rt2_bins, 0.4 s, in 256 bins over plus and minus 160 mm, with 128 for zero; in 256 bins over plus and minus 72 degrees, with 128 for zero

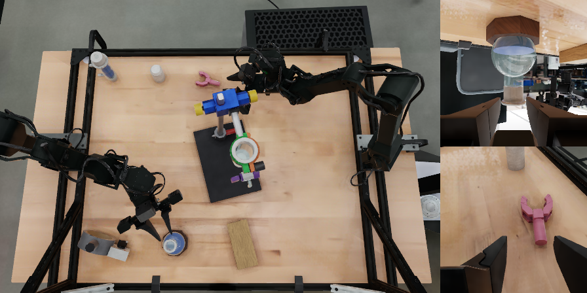R 231 -24 58, 20 84 -51, 96 -27 -6, 37. L -214 151 101, -82 -46 -34, 49 -87 -1, 28. Camera -160 -3 949, 21 1 -98, 0 -100 -1

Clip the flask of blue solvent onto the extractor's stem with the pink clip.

0 133 130 125 128 125 129 137 128 128 128 128 128 128 163
